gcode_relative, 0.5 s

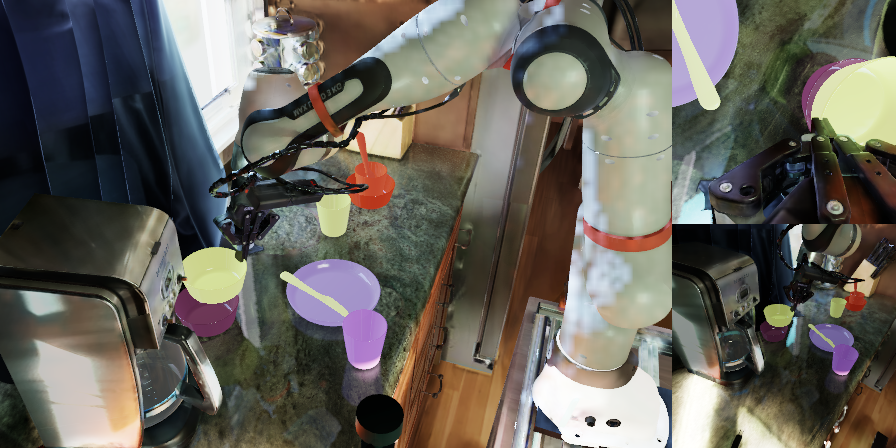R 616 60 128, 13 23 -96, 47 84 27, 2. Camera 125 811 835, 30 -75 -59, -93 -37 0

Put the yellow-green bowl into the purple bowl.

G91 G1 X1.9 Y4.8 Z-1.4 A0.0 B0.0 C0.0 S0.0
